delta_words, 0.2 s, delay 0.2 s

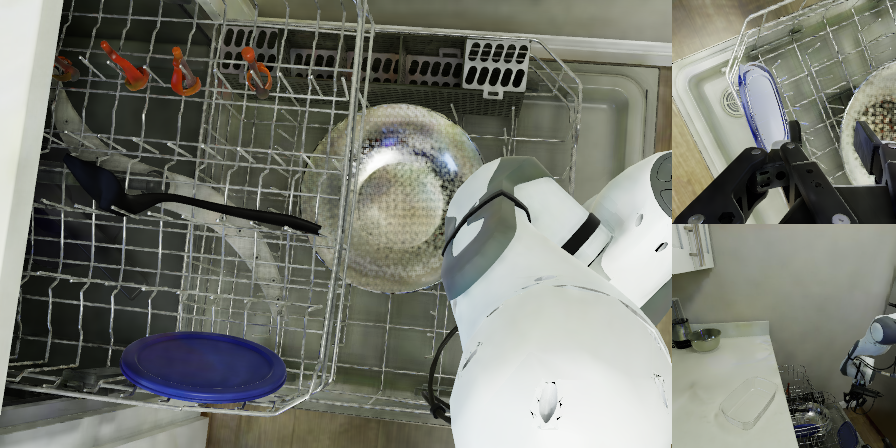R 86 1028 50, -26 95 -19, -86 -14 49, 44. Camera 697, -13 98 13, 99 13 0

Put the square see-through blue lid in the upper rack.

R right 35 down 59 away 11 ccw 10 tipright 1 open 1
